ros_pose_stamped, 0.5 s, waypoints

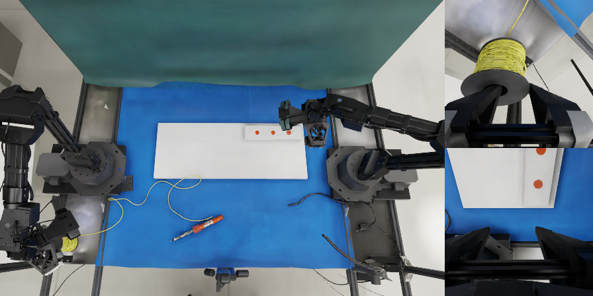R 106 -271 152, 0 0 -100, 100 1 0, 64. L -271 517 131, -6 11 -99, -78 -62 -2, 37. Camera -233 4 1010, 31 1 -95, 2 -100 0
right_pose: {position: {x: 0.1065, y: -0.2711, z: 0.1524}, orientation: {x: -0.704, y: -0.710, z: 0.002, w: 0.001}}
right_gripper: {position: 0.0639}
left_pose: {position: {x: -0.2706, y: 0.5168, z: 0.1310}, orientation: {x: -0.899, y: 0.433, z: 0.051, w: 0.036}}
left_gripper: {position: 0.0367}

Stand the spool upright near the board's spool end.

right_pose: {position: {x: 0.1073, y: -0.2708, z: 0.1528}, orientation: {x: -0.705, y: -0.709, z: 0.001, w: -0.001}}
right_gripper: {position: 0.0650}
left_pose: {position: {x: -0.2782, y: 0.5148, z: 0.1451}, orientation: {x: -0.902, y: 0.425, z: 0.067, w: 0.030}}
left_gripper: {position: 0.0000}
